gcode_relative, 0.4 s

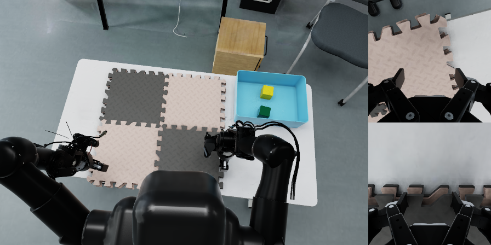R 336 -172 39, 0 -4 -100, -100 -3 0, 73. L 238 351 122, 17 -4 -98, 25 97 0, 85. Camera 31 -15 1219, 36 2 -93, 11 -99 2

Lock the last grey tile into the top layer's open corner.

T1 G91 G1 X2.6 Y-2.0 Z-4.0 A0.0 B0.0 C0.0 S65.9
T2 G91 G1 X0.0 Y0.0 Z0.0 A0.0 B0.0 C0.0 S85.4
